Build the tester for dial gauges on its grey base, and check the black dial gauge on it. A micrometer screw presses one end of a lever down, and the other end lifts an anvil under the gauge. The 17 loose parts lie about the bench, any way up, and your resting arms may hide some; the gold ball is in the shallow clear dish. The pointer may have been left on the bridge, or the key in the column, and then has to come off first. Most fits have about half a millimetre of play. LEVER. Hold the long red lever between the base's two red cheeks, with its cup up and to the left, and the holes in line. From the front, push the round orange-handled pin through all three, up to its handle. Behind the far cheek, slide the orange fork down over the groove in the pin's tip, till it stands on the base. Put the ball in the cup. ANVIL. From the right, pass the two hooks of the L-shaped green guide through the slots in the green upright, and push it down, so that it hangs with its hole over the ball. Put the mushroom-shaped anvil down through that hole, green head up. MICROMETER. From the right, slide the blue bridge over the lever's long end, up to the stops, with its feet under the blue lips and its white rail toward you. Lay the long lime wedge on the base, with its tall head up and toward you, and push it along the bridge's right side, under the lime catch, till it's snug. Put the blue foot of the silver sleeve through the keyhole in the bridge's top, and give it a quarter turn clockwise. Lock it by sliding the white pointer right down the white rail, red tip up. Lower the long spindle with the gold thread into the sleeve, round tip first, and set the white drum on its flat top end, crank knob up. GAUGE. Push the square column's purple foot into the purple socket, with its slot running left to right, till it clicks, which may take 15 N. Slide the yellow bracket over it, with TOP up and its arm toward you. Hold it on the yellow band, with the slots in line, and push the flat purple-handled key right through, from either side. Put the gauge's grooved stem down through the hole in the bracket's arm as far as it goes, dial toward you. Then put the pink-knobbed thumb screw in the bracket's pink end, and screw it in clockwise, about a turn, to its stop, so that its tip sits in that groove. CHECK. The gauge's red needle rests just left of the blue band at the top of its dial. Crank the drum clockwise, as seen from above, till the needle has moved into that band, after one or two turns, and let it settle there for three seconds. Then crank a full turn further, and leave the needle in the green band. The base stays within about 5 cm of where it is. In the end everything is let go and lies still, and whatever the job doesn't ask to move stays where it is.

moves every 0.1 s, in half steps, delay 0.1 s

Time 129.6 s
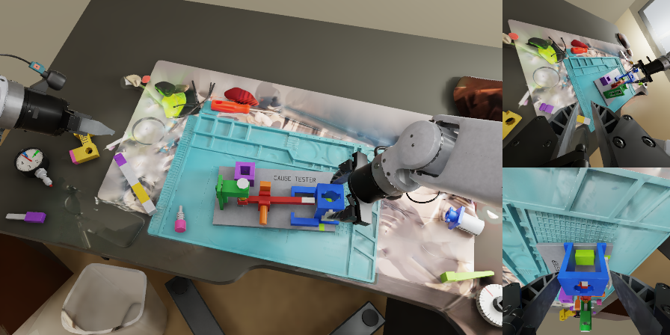C562 R538689330451587504492500400063e596579276 L434660354568571516567448447019e396587272

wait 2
R503500504
R505502503
R502502502
hold
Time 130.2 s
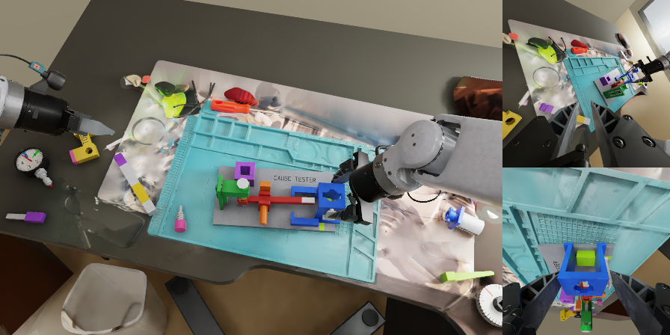C562 R539689330451587504492500400063e596579276 L434660354568571516567448447019e396587272

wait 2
R498502500
R492502501
R500500500
R500500500
hold
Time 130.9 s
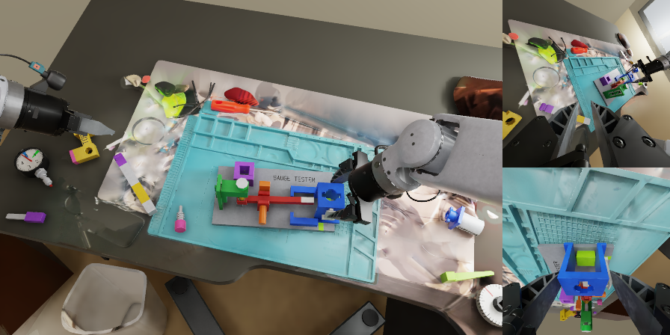C562 R538689330451587504492500400063e596579276 L434660354568571516567448447019e396587272

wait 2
R504500497
R505502493
R505502493
R503502495
R501502496
hold
